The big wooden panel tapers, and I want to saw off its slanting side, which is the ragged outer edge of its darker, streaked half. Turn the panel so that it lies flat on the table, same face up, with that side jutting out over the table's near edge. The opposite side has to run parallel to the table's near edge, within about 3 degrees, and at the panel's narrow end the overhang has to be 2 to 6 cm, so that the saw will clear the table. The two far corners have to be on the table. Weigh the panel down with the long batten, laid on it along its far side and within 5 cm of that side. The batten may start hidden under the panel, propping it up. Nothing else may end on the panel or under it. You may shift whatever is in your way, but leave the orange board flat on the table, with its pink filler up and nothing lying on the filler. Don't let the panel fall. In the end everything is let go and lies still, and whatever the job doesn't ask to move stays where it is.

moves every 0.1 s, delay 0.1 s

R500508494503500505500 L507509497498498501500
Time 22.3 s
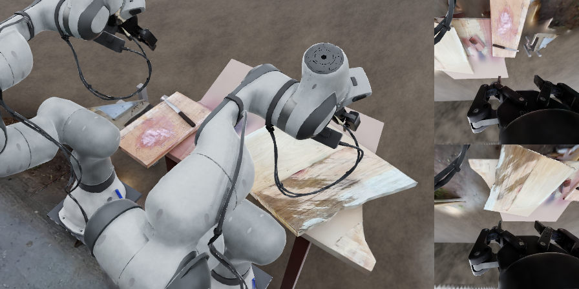C549 R573688431528588539418501557088e473647318 L444692520526588539418499558088e371647389

R500516488505501510500 L513518495497496501500
R500529477510500517500 L526533491494493502500
R499535472512501521500 L532540490492491502500
R499540468514500524492 L537547488491490503500
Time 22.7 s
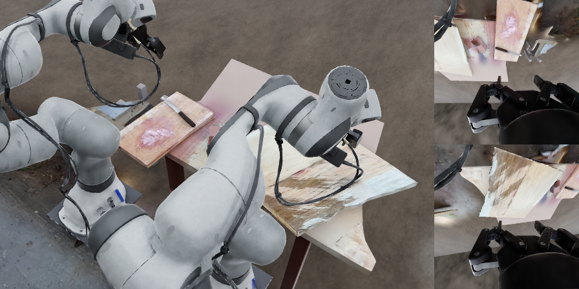C549 R572699424508586550422475557088e475648315 L453704516520592533413501550088e375641393

R499539469513500524492 L538546488491490503500
R500539469514500524491 L538547487491489503494
R502540468514501524500 L538547487491489503494
R502540468514501524494 L539547488492490503493
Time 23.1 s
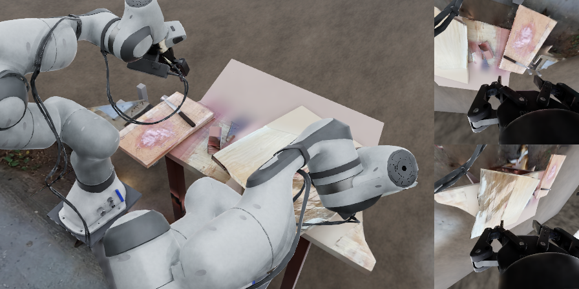C549 R571716411481573566439439550077e480649312 L467724510511597523407502535081e387629406

R502538468513501524500 L539547488491490502500
R502538469513500525494 L539547487491489502500
R503539469514500525500 L538547487491489503500
R504538470513500523494 L538547488491489503500
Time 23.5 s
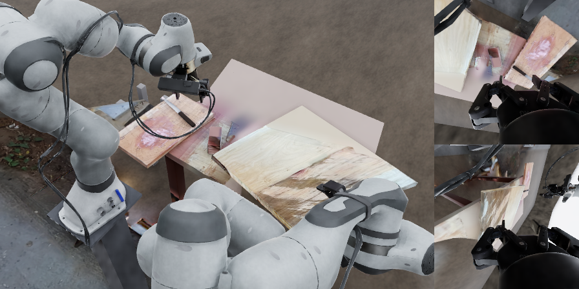C549 R571732397460547578467413536070e495644311 L483744504504599511402502520080e404621425

R504523482508500514500 L522527495494494502500
R503521483508500513500 L522528495494494502500
R501514487505501510500 L511515496497495501500
R500527481510501516500 L521533492496496501495
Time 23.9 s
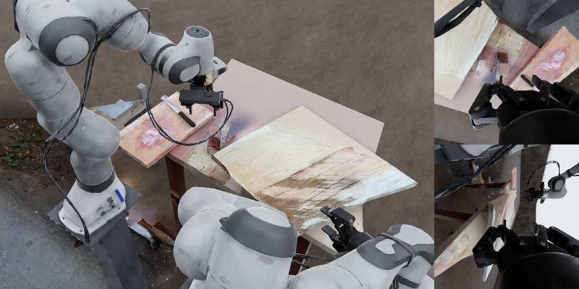C549 R571741390453528584487404525066e514648306 L492756500501600502401501511080e417620441

R500531482511500521500 L523541495497496501495
R496546486511500520500 L522544493498498501500
R495551493508500514500 L517535497
R491539505502500506500 L504512501
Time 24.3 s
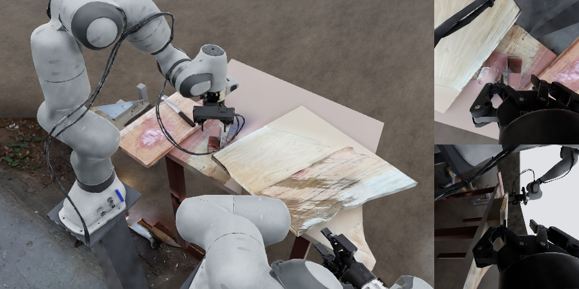C549 R570757386450504586511401511066e527664297 L499772498500600499400500507075e427623455

R491530510
R495515509
R498505503
R501500498
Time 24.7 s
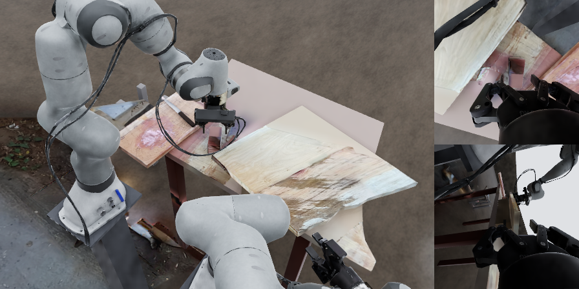C549 R567765389450503586513401511066e530672294 L500772498500600500400500507075e429624457

R500499498
hold
hold
R493500511 L500509500
R486501523 L500518500
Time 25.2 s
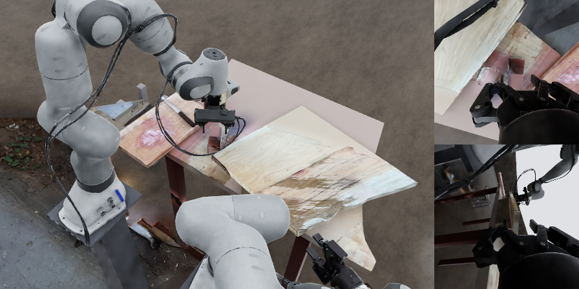C549 R567765389449503586513401511066e530672294 L499772498500600500400500507075e430625459

R481502532 L501523500
R482502531 L502521501
R487501524 L502515502
R490501519 L502514501
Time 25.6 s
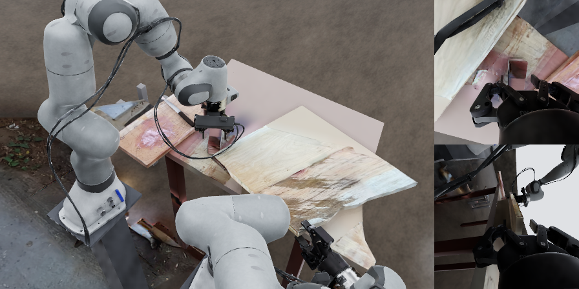C549 R559765401449503586513401511066e530672294 L499780497500600500400500507075e433627464

R496501509500500500460 L501511501500500500460
R499501503500500500460 L501506501500500500460
R502501500500500500460 L501501501500500500460
R501501500500500500460 L501501500500501500460
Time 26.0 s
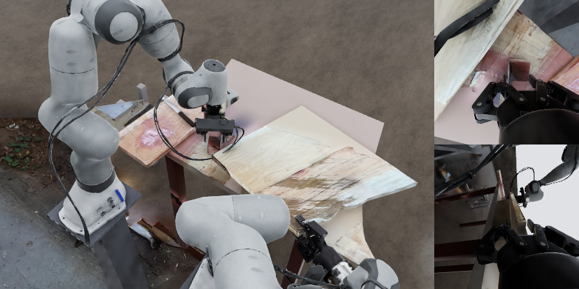C549 R558765404450503586512401511044e530673293 L499783498500600500400500507054e435629466

R501501500500500500460 L501501500500501500460
R501501500500500500465 L501501500500500500460
R500500500500500500474 L501489500500500500460
R500501500500500500481 L501477500
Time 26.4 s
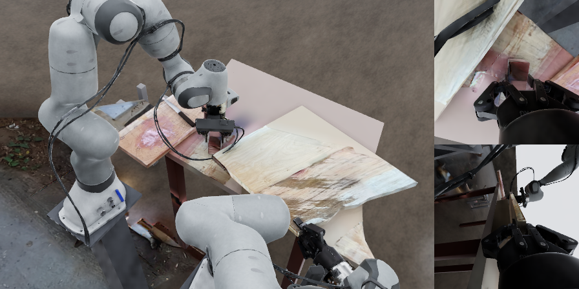C549 R558765404449503586512401511019e530673293 L500783498500600500400500507054e433627464

R500501500500500500481 L500467499
R500501500500500500481 L498467498
L499484498
L499496500
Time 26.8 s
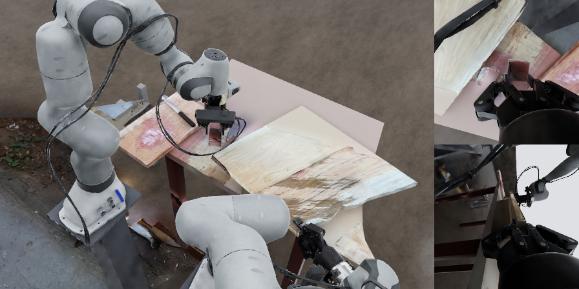C549 R558765404449503586512401511019e530673293 L500771498499600500400499507054e429624457

L500503500
hold
hold
hold
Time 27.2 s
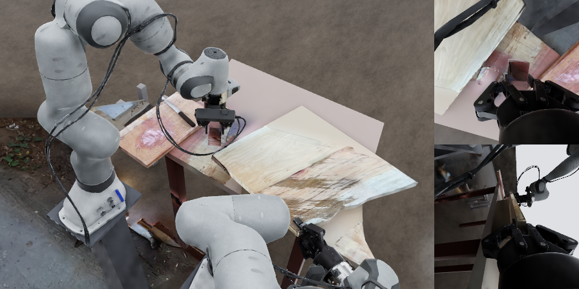C549 R558765404449503586512401511019e530674293 L500771498500600500400500508054e429624458

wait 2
L500499512500505500490
L501499524500509500490
R500500500 L501500535500511500490
R500498501499500501490 L503502536500512500490
R501497501 L503501531500511500490
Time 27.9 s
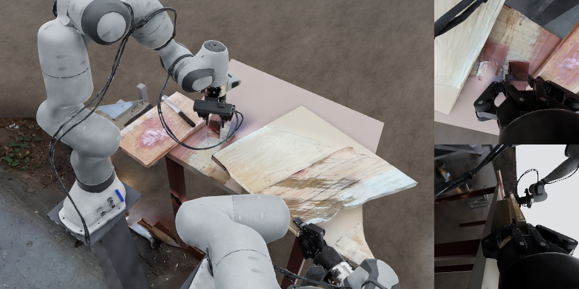C549 R558765404449503586513401511019e530673293 L500771510500600501403500523054e429625462

R502492502498500501490 L502500532499511501490
R502487502498500502490 L502499533499513501490
R502483503498500502490 L502500533499512500490
R502477504499500504490 L502501532500511500490
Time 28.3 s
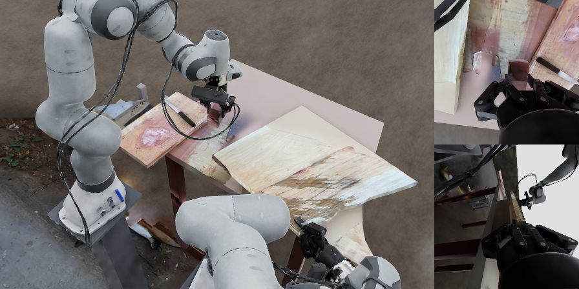C549 R559763404449505586514402515019e530670294 L501771523500600500408500540054e430628469

R503473505498500504490 L502501533500512500490
R503473505498501504490 L502500533500511501490
R504471506498501504490 L501500533499511501490
R505470507498500505490 L502500533500513501490
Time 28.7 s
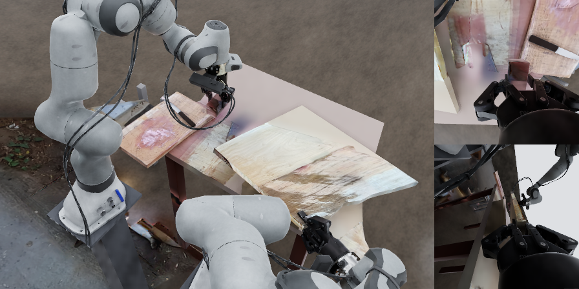C549 R560756405449507586519404519019e527664296 L502771537500600500417500555054e431632477

R505470507498500505490 L502500532500511500490
R506468508498500505490 L502502532499512500490
R506467509497500506490 L503502532499514500490
R505471508498500505490 L502501527500511500490
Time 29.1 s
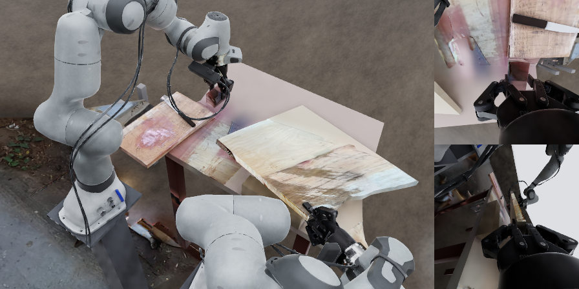C549 R563746407449509585525407525019e525658299 L503771550500600500429500570054e432637484

R506470509498500505490 L502508525500508501490
R507467511497501506490 L502514526500507501490
R506472509498501505490 L502512521499504500490
R506473509498500504490 L501517512
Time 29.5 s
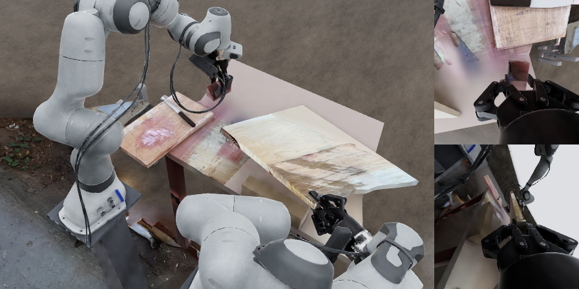C549 R566736410449511585531410530019e523653302 L503775561500600500436500577054e433643490

R508470511497500506490 L501521503
R513460515496500508490 L502524503
R513462515496500507490 L501521503
R513465515496500507490 L500507501
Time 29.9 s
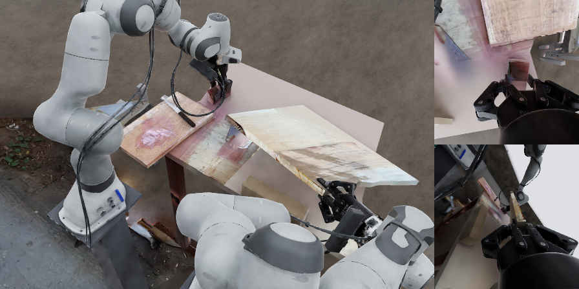C549 R571726414448512584538415536019e522648306 L504783562501600499436501577054e435647494

R514464515496500507490 L500502500
R515465516496500507490 L500502500500500501527
R516466517496500507490 L500502500500500501527
R517467518496500507490 L500502500500500501527
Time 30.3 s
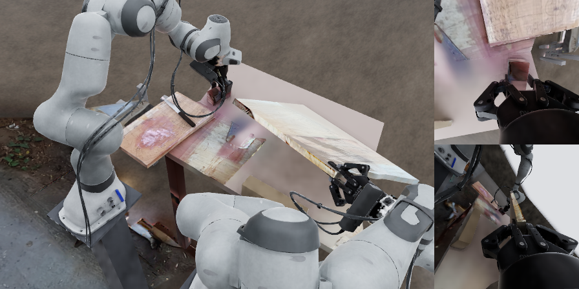C549 R577714420447514583546422542019e523644310 L504783562500600500436501577060e435648495

R516469517496500506490 L499502500500500500522
R510479512498500504490 L499501500500500500512
R507483510499500504490
R506483510499500504490
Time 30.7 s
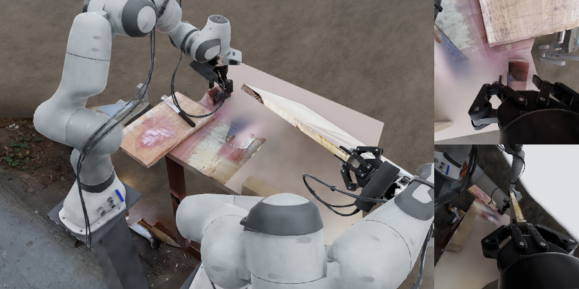C549 R582707424446515583550427546019e526642313 L504783562500600500436500577081e436648495

R508481511499499504490
R506485509499499503490
R504488507
R502489507500500502490
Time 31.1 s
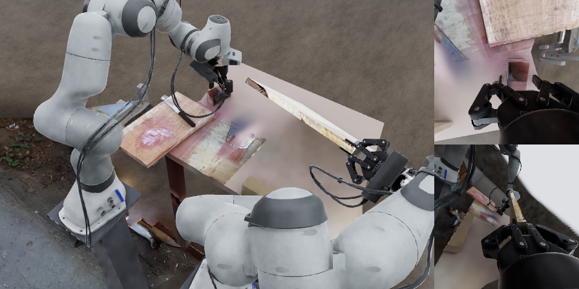C549 R585703426445516582553430549019e528641315 L504783562500600500436500577081e436648495

R503488507
R503488508500500503490
R502489507
R502490506
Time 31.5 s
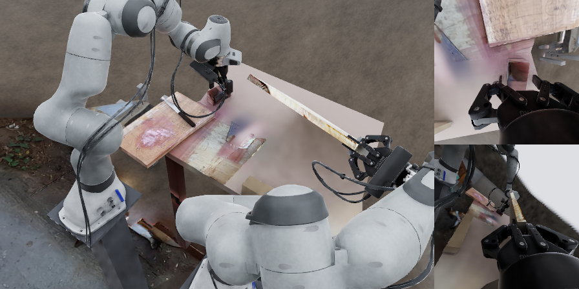C549 R587701428445516582554432549019e529640316 L504784562500600500436500577081e436648495

R502491506500499502490
R501491505
R500493504
R498495503
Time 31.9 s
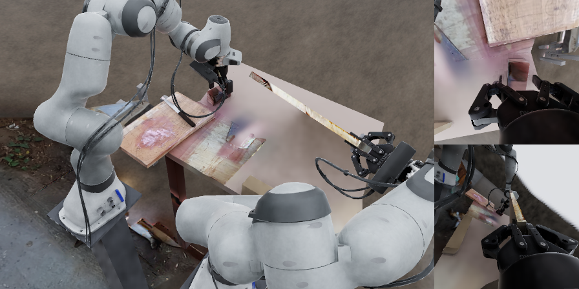C549 R588700429445517582555433550019e530640317 L504784562500600500436500577081e436648495

R498495503
R498495503
R498495503
R498495503
R498496502
R499498501
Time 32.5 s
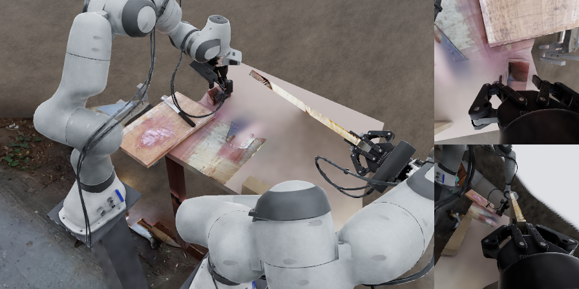C549 R587699430445515582555433550019e530640317 L504784562500600500436500577081e436648495

hold
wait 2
L500486499
L500472499
L498458484500506501500
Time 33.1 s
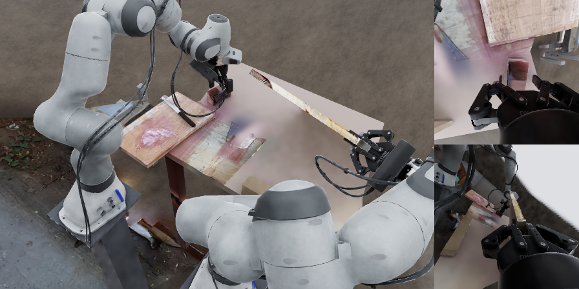C549 R587699430444515582555433550019e530640317 L504778562501600500436500577081e434645492

L496457470500512501500
L493472449500520500500
L490485440499526500500
L490494434499528499500
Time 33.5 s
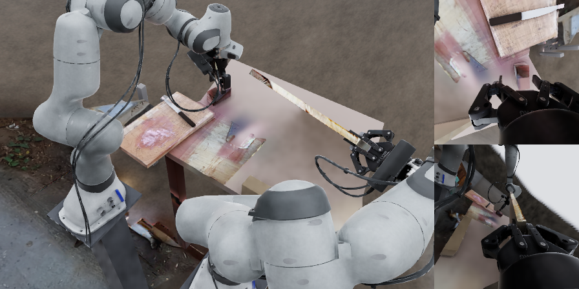C549 R587699430444515582555433550019e530640317 L501766544499600500461500592081e429633478

L491492436500528499500
L490490435500528499505
L490491435500528500505
L494492436500528500505
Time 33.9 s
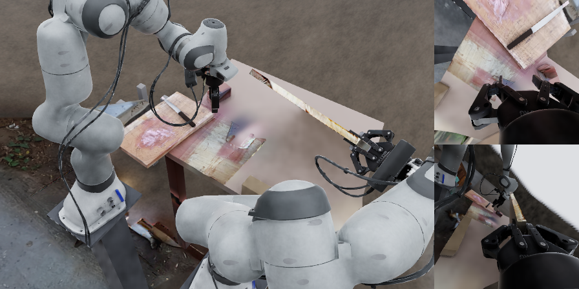C549 R587699430444515582555433550019e530640317 L498762517499600500503500600085e425624461

L497493437500528499500
L506495438500525499500
L511497440500523499500
L523500441500515500500
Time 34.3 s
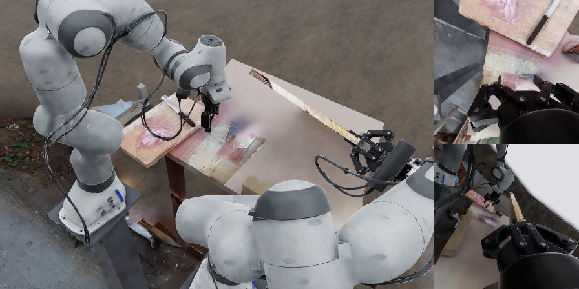C549 R587699430444515582555433550019e530640317 L499760491500600500541500591086e423621444

L530502441499507500500
L539504445500505500500
L544506448500505500500
L547508451500504500500
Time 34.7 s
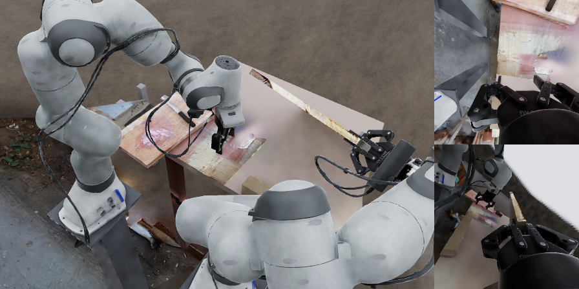C549 R587699430444515582555433550019e530640317 L513761467501600500549500587086e426622443

L547508451500504501500
L546507451500504501500
L546507451500505501500
L545507453501505500500
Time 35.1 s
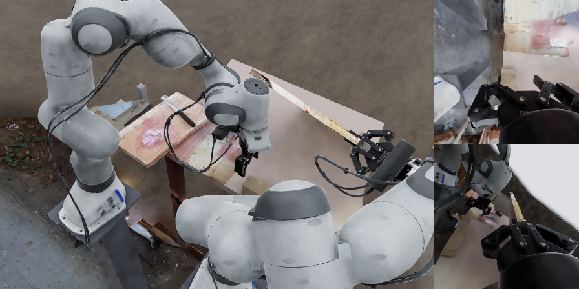C549 R587699430444515582555433550019e530640317 L531764446500600499556501583086e438627453

L544507454501504500500
L535505465
L527504475501502501500
L513502492
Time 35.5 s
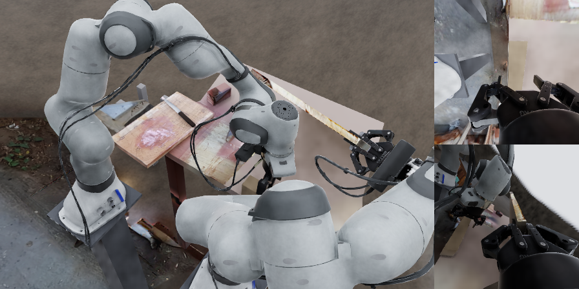C549 R587699430445515582555433550019e530640317 L545767430500600500560500580086e450633457

L505501497
L501500502
hold
hold
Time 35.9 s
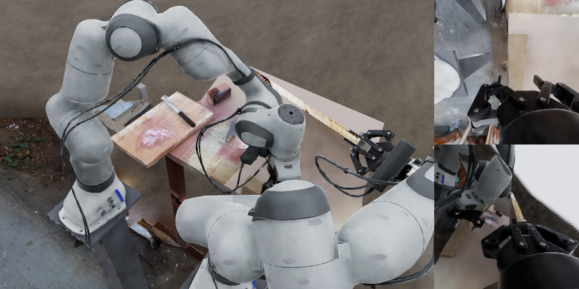C549 R587699430445515582555433550019e530640317 L546767429500600500560500580086e452635457

hold
hold
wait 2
L500508499
L499516498
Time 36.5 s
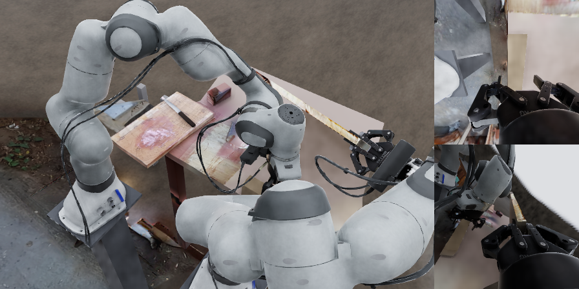C549 R587699430445515582555433550019e530640317 L546767429500600501560500580086e453636457

L500521498
L501519499
L501514501
L501513500
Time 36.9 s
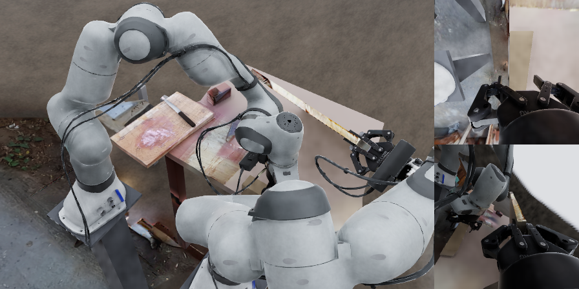C549 R587699430445515582555433550019e530640317 L546775428500600500560500580086e456639458

L501509500500500500460
L502505500499500500460
L501501500500500499460
L500501500500500500460
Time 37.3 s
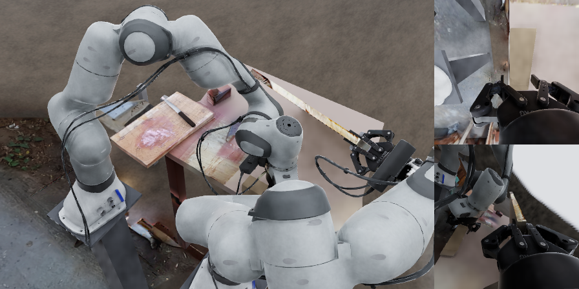C549 R587699430445515582555433550019e530640317 L547777428500600500560500580064e458640459

L499501500500500500460
L500500501500500500460
L500489500500500500460
L500476500500500500460
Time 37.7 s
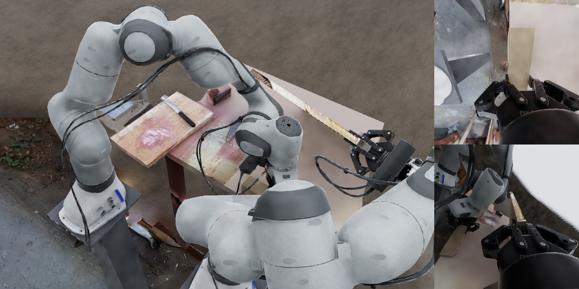C549 R587699430445515582555433550019e530640317 L546777428500600500560500580051e457639458

L500466500500500500460
L498465501
L498482500
L499494500
